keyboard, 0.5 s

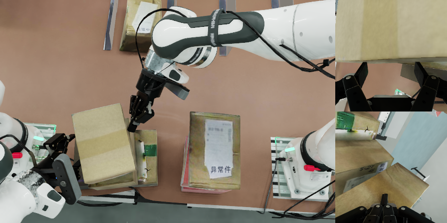R -95 858 234, -40 50 -77, 41 -65 -64, 0. L -249 873 178, 33 68 65, 20 62 -75, 79. Camera 1160, 1 95 31, 100 -1 0

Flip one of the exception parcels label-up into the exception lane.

R> d16 r23 w9 i11 q3 j6 L> d11 r26 w6 i13 e3 x1
